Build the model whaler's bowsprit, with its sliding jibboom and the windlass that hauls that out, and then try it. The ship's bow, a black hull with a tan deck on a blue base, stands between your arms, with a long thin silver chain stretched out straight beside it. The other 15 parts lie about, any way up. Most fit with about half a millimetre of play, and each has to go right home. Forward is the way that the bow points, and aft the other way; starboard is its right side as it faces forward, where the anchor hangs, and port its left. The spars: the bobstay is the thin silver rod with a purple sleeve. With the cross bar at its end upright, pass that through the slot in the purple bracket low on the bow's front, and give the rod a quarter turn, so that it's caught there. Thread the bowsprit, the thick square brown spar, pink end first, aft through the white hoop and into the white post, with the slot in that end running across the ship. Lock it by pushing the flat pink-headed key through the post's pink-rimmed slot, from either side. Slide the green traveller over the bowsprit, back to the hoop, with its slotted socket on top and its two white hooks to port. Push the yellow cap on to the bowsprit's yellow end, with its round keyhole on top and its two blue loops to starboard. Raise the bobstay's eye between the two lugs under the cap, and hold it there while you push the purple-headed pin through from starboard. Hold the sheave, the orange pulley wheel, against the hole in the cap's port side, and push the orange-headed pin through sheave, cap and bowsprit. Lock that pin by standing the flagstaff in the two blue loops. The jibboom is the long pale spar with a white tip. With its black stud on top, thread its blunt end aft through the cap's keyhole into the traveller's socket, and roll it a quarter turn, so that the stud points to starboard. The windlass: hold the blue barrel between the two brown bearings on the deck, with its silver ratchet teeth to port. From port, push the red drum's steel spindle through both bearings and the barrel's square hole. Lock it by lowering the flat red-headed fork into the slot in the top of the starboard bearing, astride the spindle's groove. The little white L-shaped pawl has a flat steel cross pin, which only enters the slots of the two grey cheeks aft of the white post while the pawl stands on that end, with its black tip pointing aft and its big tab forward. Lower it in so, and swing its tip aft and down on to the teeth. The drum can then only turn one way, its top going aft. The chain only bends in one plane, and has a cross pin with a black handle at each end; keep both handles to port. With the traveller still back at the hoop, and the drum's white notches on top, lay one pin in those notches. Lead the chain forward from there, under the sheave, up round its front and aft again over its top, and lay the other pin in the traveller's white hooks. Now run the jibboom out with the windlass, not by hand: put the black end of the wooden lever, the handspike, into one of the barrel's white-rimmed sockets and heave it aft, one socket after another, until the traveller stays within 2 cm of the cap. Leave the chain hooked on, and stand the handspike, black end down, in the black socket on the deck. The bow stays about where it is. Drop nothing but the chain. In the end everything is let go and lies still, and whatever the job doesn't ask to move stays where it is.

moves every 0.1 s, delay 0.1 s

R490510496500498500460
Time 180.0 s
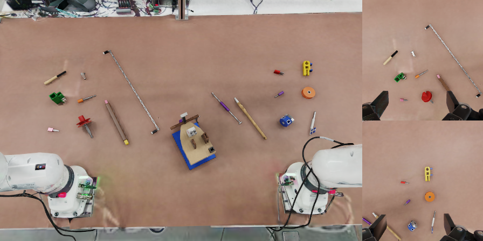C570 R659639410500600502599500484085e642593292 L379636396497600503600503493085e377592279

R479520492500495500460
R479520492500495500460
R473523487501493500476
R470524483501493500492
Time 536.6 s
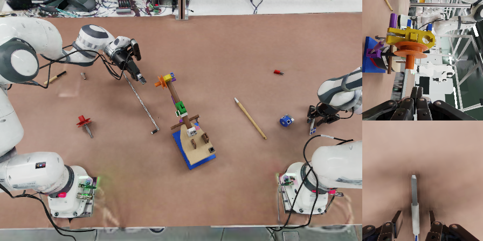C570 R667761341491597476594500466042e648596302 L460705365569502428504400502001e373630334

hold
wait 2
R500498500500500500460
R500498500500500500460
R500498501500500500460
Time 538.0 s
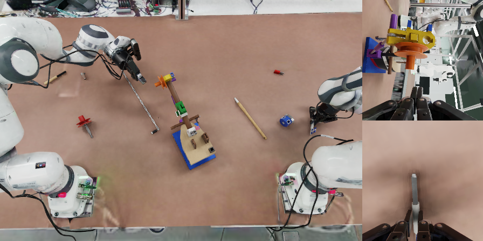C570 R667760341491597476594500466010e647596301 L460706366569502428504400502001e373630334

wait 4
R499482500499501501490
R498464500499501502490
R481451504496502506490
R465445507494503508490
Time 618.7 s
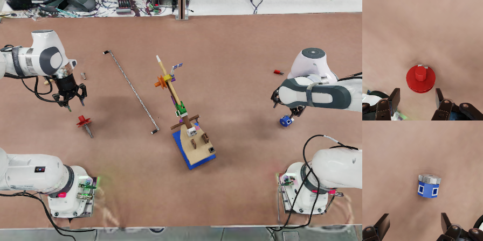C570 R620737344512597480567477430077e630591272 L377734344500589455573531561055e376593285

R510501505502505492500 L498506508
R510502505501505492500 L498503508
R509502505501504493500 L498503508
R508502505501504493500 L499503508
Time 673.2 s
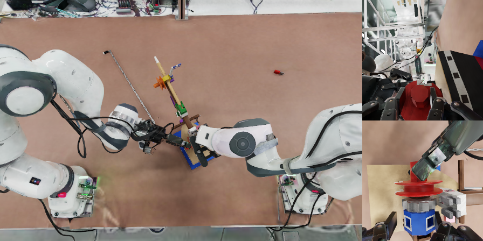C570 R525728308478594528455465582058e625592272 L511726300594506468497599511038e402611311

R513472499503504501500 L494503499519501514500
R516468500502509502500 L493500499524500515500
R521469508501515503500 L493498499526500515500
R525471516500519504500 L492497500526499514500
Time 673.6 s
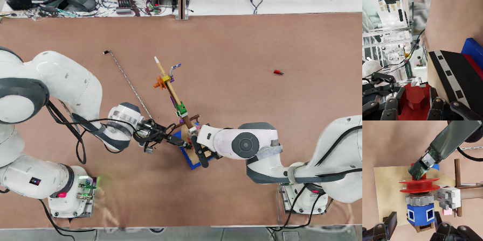C570 R527722306480594528460466585058e630592266 L511728300592522467486596525038e402607305

R528479525500522504500 L492496501526500514500
R530486530499525504500 L492496502526500513500
R530492532499526504482 L492496502526500513500
R529495534498527504482 L492497502526500513500
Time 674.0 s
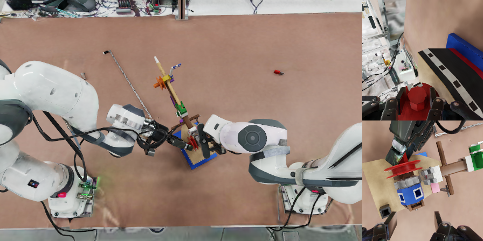C570 R533717312484594530480467592058e637592260 L511728300586542473473585546038e401600293

R528496536499527503483 L493498501525500513500
R528495537499527503500 L494498501525500513500
R528494537499527503500 L494498501518500509500
R527493536499528503500 L494498501512500505500
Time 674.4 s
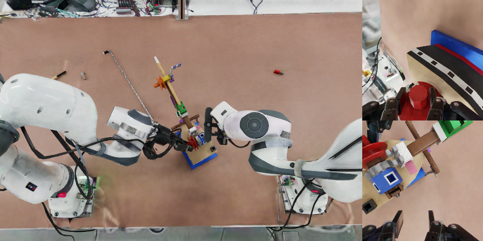C570 R540717321490595530507471595040e637592260 L511728300579559483463568563038e401597285

R527493536500528502500 L493499502507500502500
R526492535501528502500 L493500503505500501500
R524491536501527502500 L493499503504499501464
R523491536501527501500 L493499503504499501464
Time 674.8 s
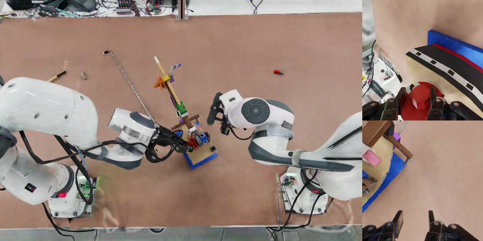C570 R549718331497596529537474589040e636592260 L511728300577562486462564567036e401597283

R522491536501527500500 L494499502503499501465
R522491536501527500500 L496498499502500500477
R520493536502527500500 L496498499501500500477
R520495536502527499500 L496498499501500500477
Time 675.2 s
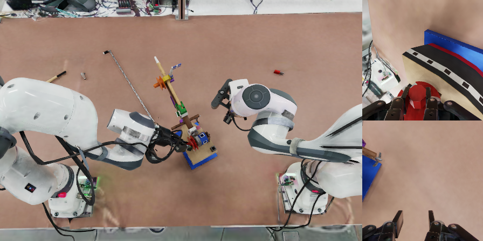C570 R556716339504596528558475578040e635592260 L511728301577563487461562568024e401597283

R520497537502527498500 L497498499496500497490
R519498538502526498500 L498498499492500495490
R516499538502525498500 L498497499488500493490
R514500535502522498500 L499497499487500493490
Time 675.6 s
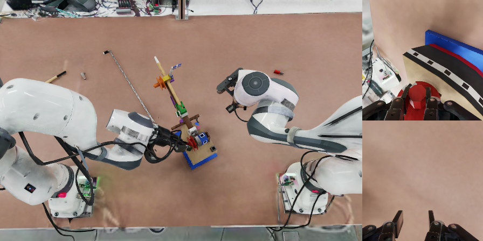C570 R563715348512595527577473558040e632592262 L510728301578561486462564567024e401597282

R511501531502518498500 L499497500487501494490
R505501524501512498500 L499498500490501496490
R504501521502510498500 L500498500491501496490
R503500520502509497500 L501498500491501496490
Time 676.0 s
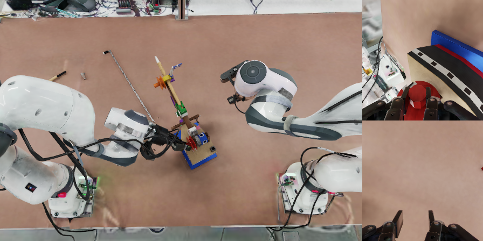C570 R567715354518595524586473543040e630592266 L510728300581555482465571561025e400597284

R504499520502508497500 L502498500491501496490
R504499520502507498500 L502498500491502496490
R504499520502507498500 L502498500491502496490
R505499520502507498500 L502498500491502496490
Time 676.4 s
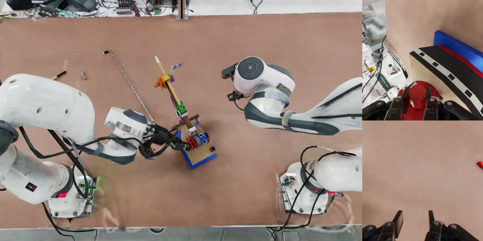C570 R569715356521595523589472536040e629592268 L509728300583553480467574558025e400597285

R505499520502507498500 L502498500491501496490
R503500518502505498500 L502498500492501497490
R501500516502503498500 L502498501493502497490
R499500514502502498500 L502498501494502498490
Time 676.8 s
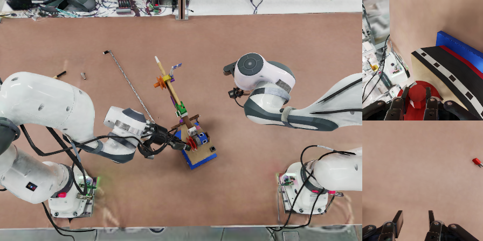C570 R570715358522595522591471530040e628592270 L509728300584551479468576556025e400597286

R499500512 L502498501494502498490
R499499512 L503498501495501498490
R500499512 L503498501497500499490
R499500511 L503498501
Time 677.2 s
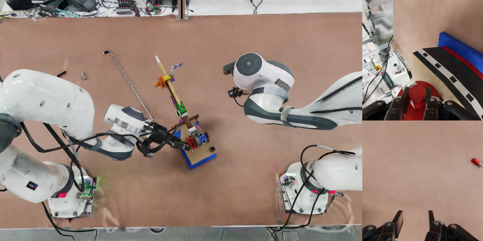C570 R570715359523594523591470529040e628592271 L509728300584548476470579553025e400598287

R499501507 L503498501
R499501504 L503498501
L503498501
L503498501
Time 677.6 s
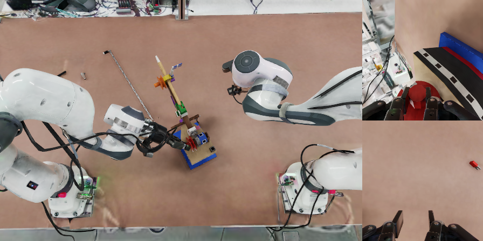C570 R570715362524594523591469529040e627592274 L509728300584548475470580553025e400598288

R501499498 L503498501
R501498498 L503498501
R501498499 L503498501
R501498499 L503498501
R502498499 L503498501
R502498499 L503498501
R502498499 L503498501
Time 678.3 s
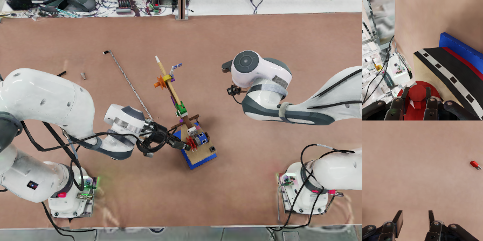C570 R569716362524594523591469529040e627592274 L509728300584548475470580552025e400598288

R502498499 L503498501
R502498499 L503498501
R509498508501507499500 L503498501496500497490
R516498517502515498500 L503498501491500494490
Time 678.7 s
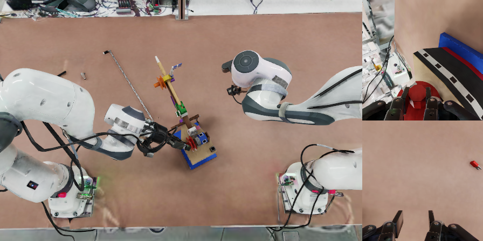C570 R570716362525594523591469528040e627592274 L509728300584549475469580552025e400598288

R521498527503521497500 L503498500487500492490
R522500533503524497500 L503498500484500490490
R519504535502525497500 L502498501483500489490
R516509535502526497500 L502497501483500489490
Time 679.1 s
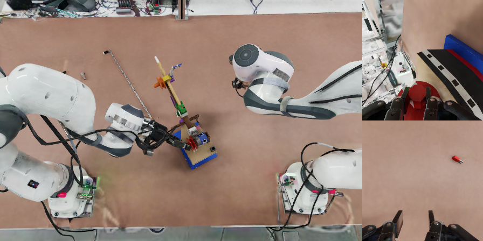C570 R578712368533591523593464507040e626592277 L510728300586542470473586544025e400599292

R514512535501526497500 L502497501483499489490
R514513535501525498500 L502497501483499489490
R515513536502525497500 L502497501483499489490
R516512536503525497500 L502497501483499489490
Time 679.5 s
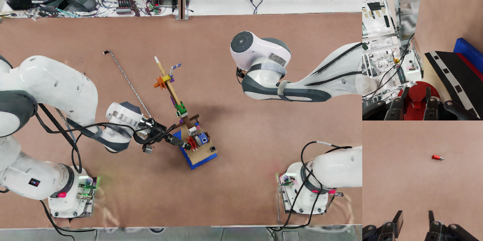C570 R585712377543589518590461480040e625593287 L510727300589530465481593531025e401603300

R516512536503525496500 L502497502482499489490
R516512535503525496500 L502497502482499488490
R516513536504524495500 L501497502486499491490
R516514536504524494500 L501498502491499493490
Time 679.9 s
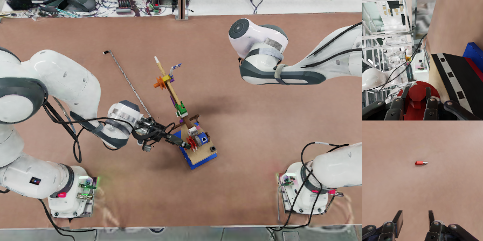C570 R592711386551585511579459454040e625596298 L510727300591517462489598517025e401607307

R516516536505524494500 L501498502495499495490
R515518535505524493500 L501498501497499496490
R515520535506523493500 L501498501497499496514
R515521535506523492500 L501498501497499496514
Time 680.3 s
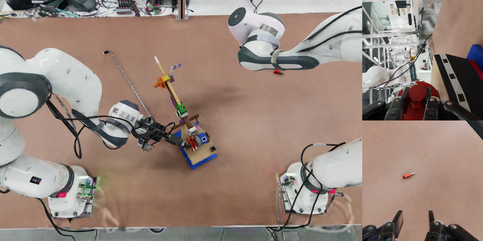C570 R600712397560580503559459430040e624602311 L510727300591513461491599513025e401610310

R515523535506522492500 L501498501497499496514
R515525535507522491500 L499501501498499497506
R515528534507522491500 L496506499506499502500
R515531533508522490500 L495506499513499506500
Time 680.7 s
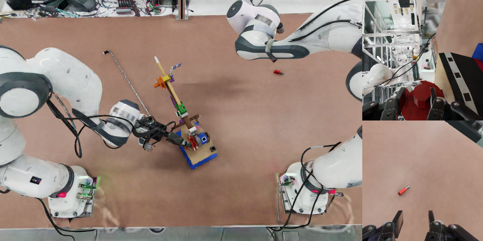C570 R606714405566575497539462416040e622608321 L511725300591511461493599511038e401609310

R514535532508521489500 L495506498520499509500
R513538531508521489500 L495506498525499513500
R510544527509520488500 L494506498528498515500
R508547524509520488500 L494505499529498516500
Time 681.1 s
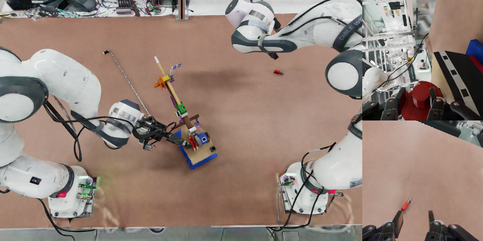C570 R612720413572569489515469406040e618618331 L511726300590520462488597523038e401607306

R505551519509519487500 L493504501530498516500
R503553516510519487500 L492504502529498515500
R501552514510517487500 L492503503528498514500
R501548512509515488500 L492502504525498512500
